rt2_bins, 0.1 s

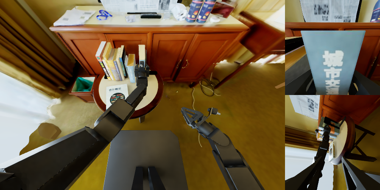R 357 -198 153, 80 57 -17, 6 -36 -93, 50. L 714 26 157, 100 0 7, 0 -100 0, 57. Base. Camera 218 28 565, 49 -1 -87, 0 -100 1

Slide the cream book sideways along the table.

0 128 128 128 128 128 128 127 128 128 127 128 129 128 107 128 128 128
